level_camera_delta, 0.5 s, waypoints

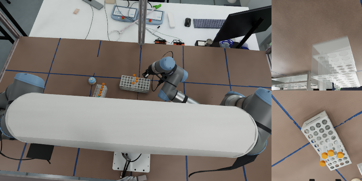R 74 1121 654, -37 88 31, -64 1 -77, 36. L -289 1288 513, 50 55 66, -80 1 60, 15. Camera 1394, 0 91 42, 100 0 0

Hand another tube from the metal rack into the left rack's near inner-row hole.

R506501497528500535499 L502505501499500501485
